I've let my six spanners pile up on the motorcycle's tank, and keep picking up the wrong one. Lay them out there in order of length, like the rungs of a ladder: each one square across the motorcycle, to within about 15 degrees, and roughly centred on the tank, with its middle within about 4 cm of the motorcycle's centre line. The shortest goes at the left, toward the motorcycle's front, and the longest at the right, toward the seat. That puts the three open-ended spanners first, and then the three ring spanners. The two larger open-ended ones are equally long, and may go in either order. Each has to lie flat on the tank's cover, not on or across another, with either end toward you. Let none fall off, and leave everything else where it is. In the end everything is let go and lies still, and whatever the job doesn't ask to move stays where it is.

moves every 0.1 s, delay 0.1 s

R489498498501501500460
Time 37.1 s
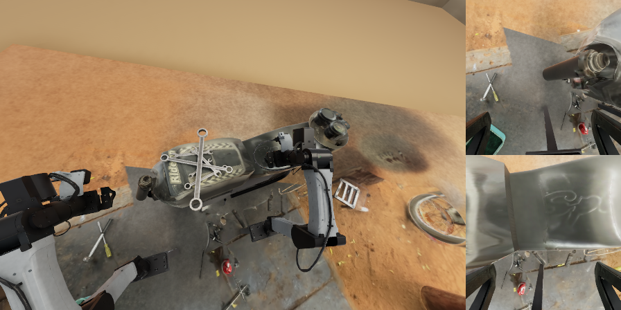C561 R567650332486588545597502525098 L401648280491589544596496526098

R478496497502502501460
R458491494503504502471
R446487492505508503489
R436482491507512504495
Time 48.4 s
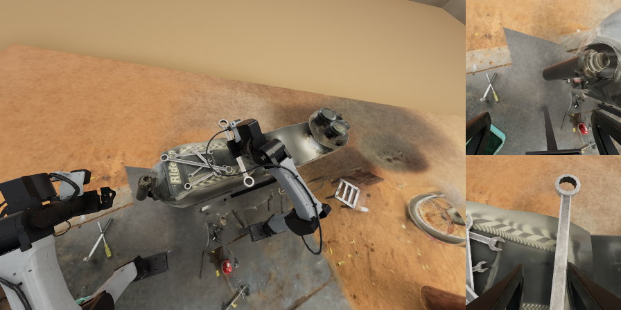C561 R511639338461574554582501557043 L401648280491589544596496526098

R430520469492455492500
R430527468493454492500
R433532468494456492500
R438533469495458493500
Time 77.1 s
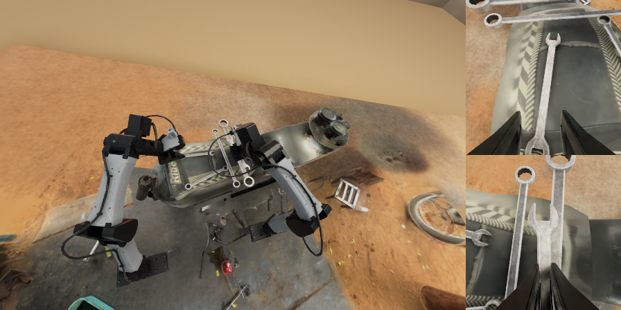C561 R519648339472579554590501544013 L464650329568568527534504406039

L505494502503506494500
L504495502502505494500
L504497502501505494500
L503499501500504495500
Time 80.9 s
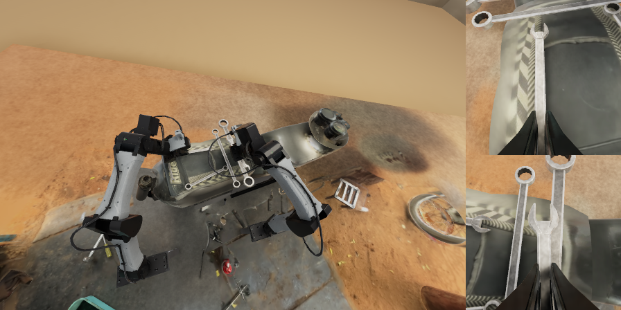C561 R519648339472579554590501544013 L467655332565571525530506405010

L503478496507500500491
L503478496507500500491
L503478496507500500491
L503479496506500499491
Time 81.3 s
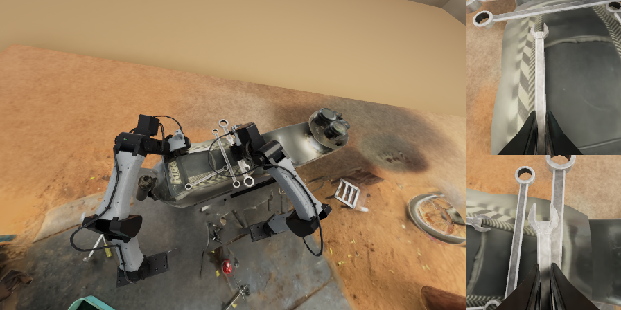C561 R519648339472579554590501544013 L467654332565571527530509405011

L502484497504500499491
L501492499
hold
L500503500
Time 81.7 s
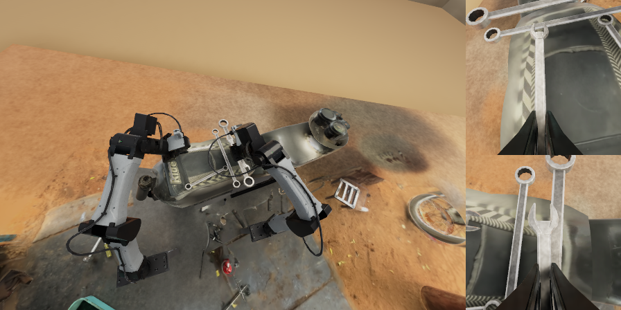C561 R519648339472579554590501544013 L467649331565570530530513405011

L500503500
L500502500
L500502500
L500502500
L500502500
L500502500
L500502500
L500502500
L500502500
L500502500
L500502501
L500502500
L500502501
L500502500
L500502499499495500490
L500502498499490500491
L500501492497479500491
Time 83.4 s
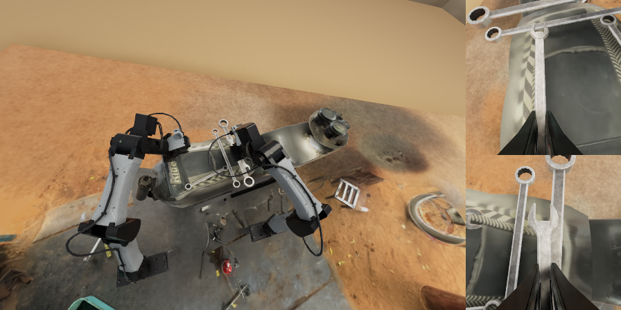C561 R519648339472579554590501544013 L468651332565569532533512406011

L499495487497471500491
L497492484496463499491
L493495485494457499490
L490501488492453498490
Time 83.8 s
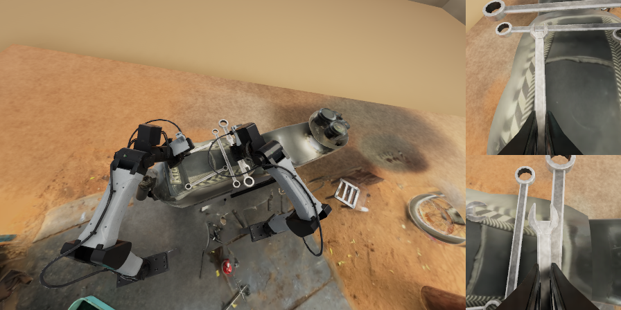C561 R519647339472579554590501544013 L471649327555568548557511419011

L487505492493450498490
L484505494494449498491
L481503494496448498491
L480500495499447498491
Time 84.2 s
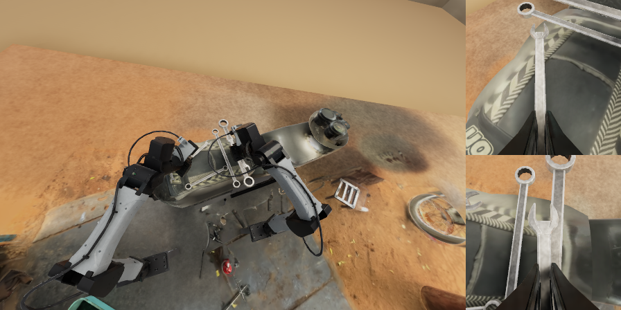C561 R519647339472579554590501544013 L474651322534572560585503448010

L479498494500447498491
L477499492501446498491
L477495495504446498491
L480494500508448498491
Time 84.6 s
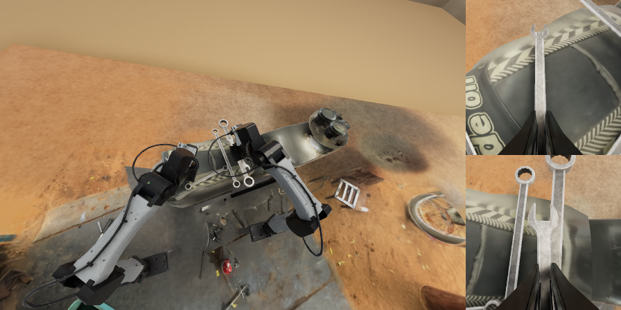C561 R519647339472579554590501544013 L473652316506576565600500490010

L483500502508450499491
L484509504508460500491
L487512508510469500491
L486507507509480501491
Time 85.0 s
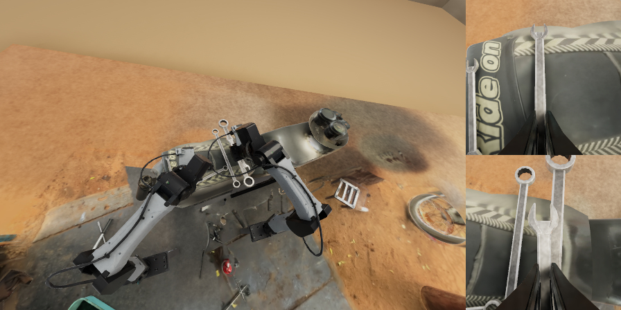C561 R519647339472579554590501544013 L473655316484575564596497528010

L487505505506487503491
L489503505504492505491
L491502504504494506491
L491502504503495506491
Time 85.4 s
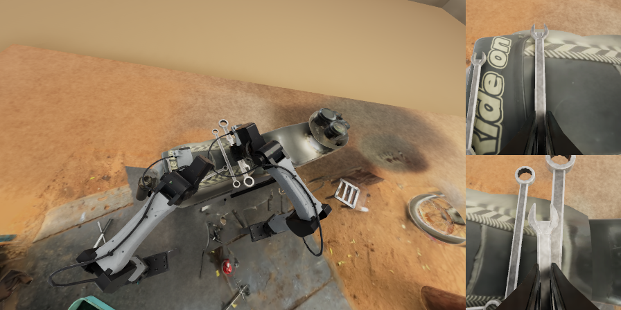C561 R519647339472579554590501544013 L472656316481574564594494535011

L492502504503496507491
L493502504502497506490
L495503503502498505490
L497508502501499503491
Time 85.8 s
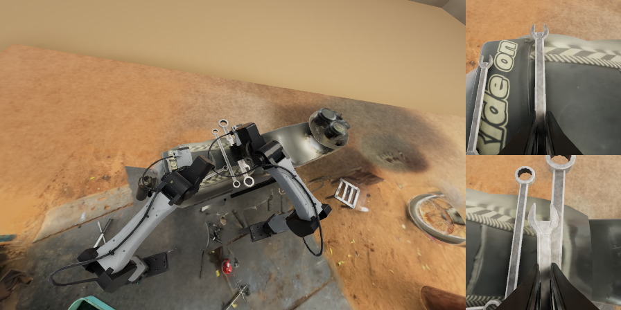C561 R519647339472579554590501544013 L470656317476572565593497538011

L498511501
L499512499
L500513497
L500509494497502499526
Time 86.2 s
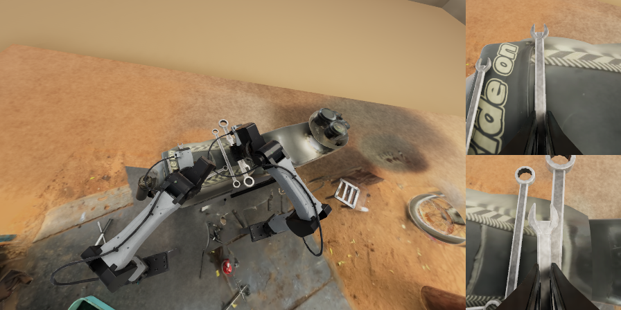C561 R519647339472579554590501544013 L470659319472568568592498540011

L501507493495502498526
L502495493495502498518
L503484494495503497500
L505472497497503496500
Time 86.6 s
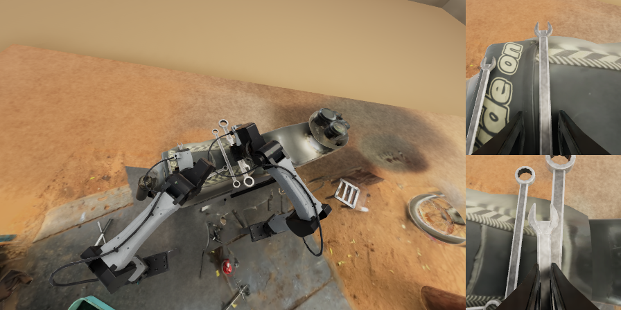C561 R519647339472579554590501544013 L468658317470569565592502540035

L508466501499503495500
L510476499499509495500
L514488498499515495500
L519496492497527497500
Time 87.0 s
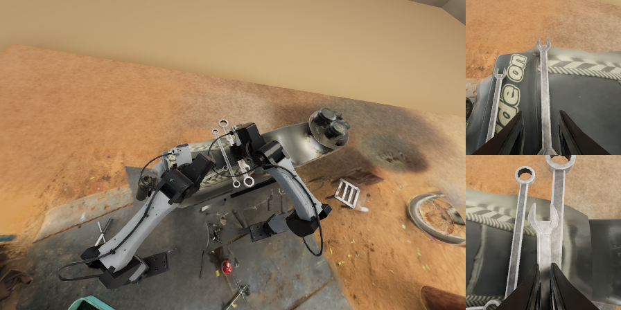C561 R519647339472579554590501544013 L470650318474569568593499537035

L519495485497537499500
L522491479497546500500
L524490477497551501500
L526493478496553501500
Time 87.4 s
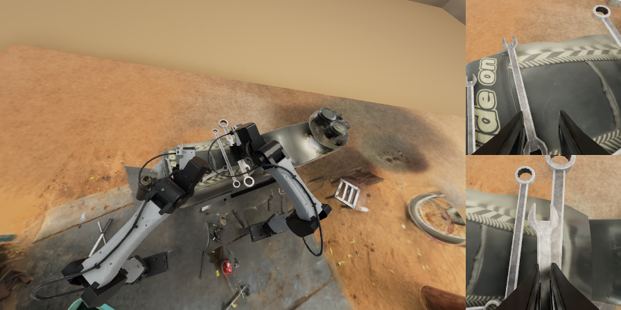C561 R519647339472579554590501544013 L476650315500569573600498502035

L529497478496555502500
L532497477497557501500
L534494476499558499500
L534490475500557497500
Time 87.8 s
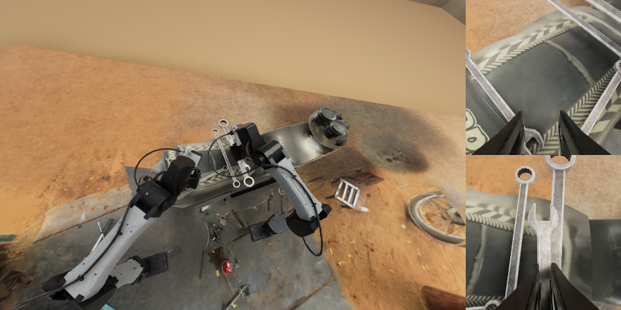C561 R519647339472579554590501544013 L481652311529574561590500457035

L534488474501555496500
L530486477502546495500
L526484483503538494500
L518485487502527494500
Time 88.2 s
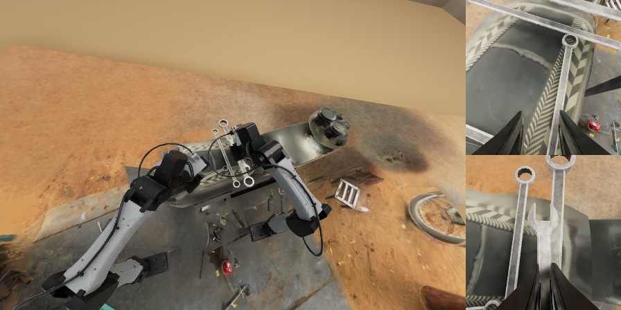C561 R519647339472579554590501544013 L487652306551575542565498424035

L513485492503518494500
L509485494503512494500
L507485495502508494500
L506486496501507494500
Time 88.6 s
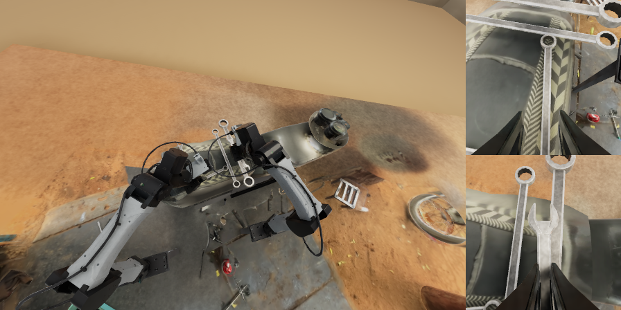C561 R519647339472579554590501544013 L488652305555575537557498418035

L505486496501506495500
L505489496501505495500
L504494496500504497500
L502497497500502498500
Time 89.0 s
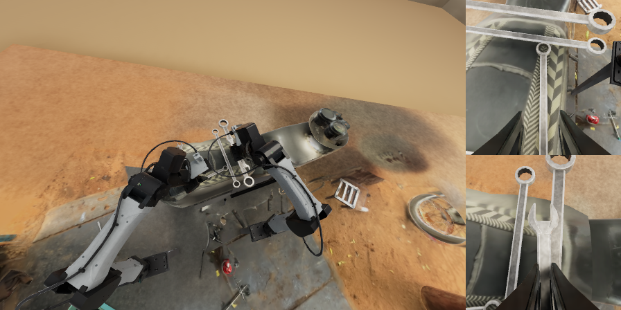C561 R519647339472579554590501544013 L489649304560572535553497415035

L501497499
hold
hold
hold
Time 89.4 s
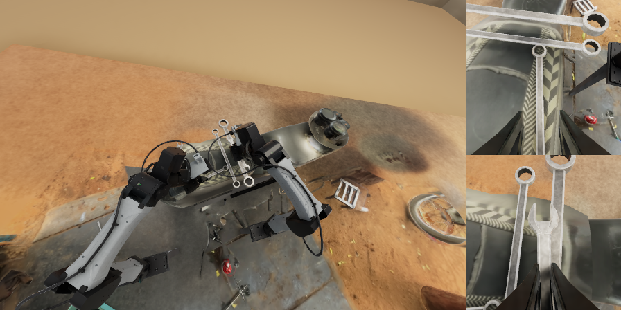C561 R519647339472579554590501544013 L490649304561572534552496415035

L502509503
L506520505
L506531504
L504538499496500502500
L502531497497500502500
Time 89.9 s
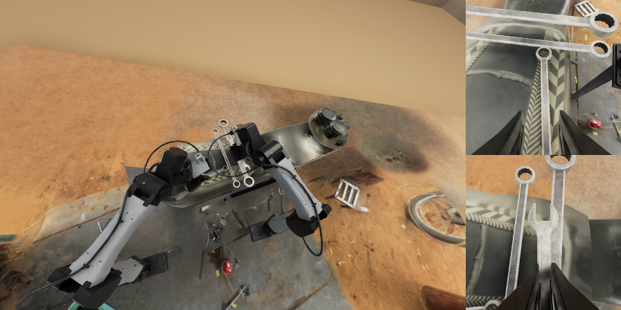C561 R519647339472579554590501544013 L491654307562570536552498415035

L501525496
L500519495
L500515494
L500511494
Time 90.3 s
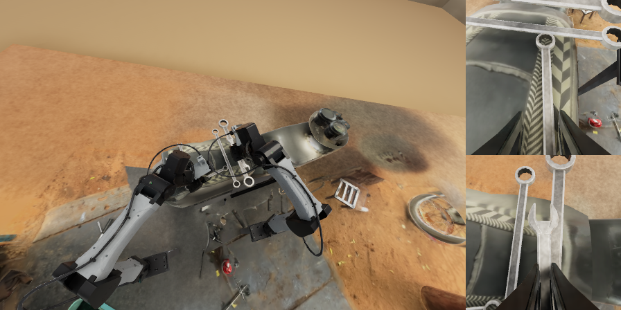C561 R519647339472579554590501544013 L492659307562570535552497415035

L499512493
L499513493
L499513493497499501500
L499513493497499502465
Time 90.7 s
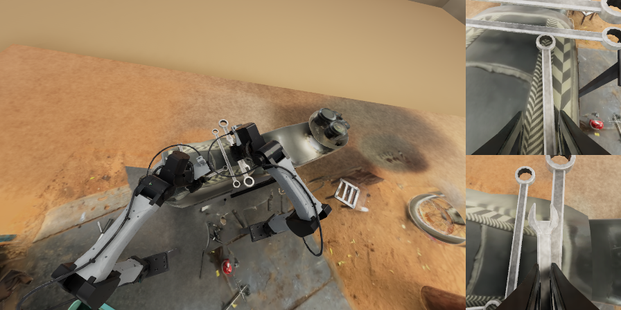C561 R519647339472579554590501544013 L492659307562570536552498415035

L499513493497500502465
L499514494497499502488
L499513494497499502491
L499514495496499502491
